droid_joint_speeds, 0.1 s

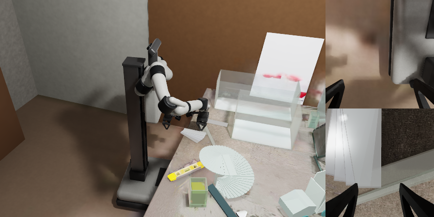R joints -55 55 -71 -119 -40 -28 -70, 376 -94 55, 1 0 -100, 7 100 0, 55. L joints 59 60 6 -117 48 40 14, 74 304 -278, 1 0 -100, 0 -100 0, 89. Torso joints 585. Base. Camera 433 -1647 1249, -17 81 -56, 98 20 0

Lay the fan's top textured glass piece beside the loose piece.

[-0.01, 0.07, -0.02, -0.03, 0.00, -0.02, 0.00, 0.38, 0.00, 0.00, 0.00, 0.00, 0.00, 0.00, 0.00, 0.00, 0.000, 0.000, 0.000, 0.00]
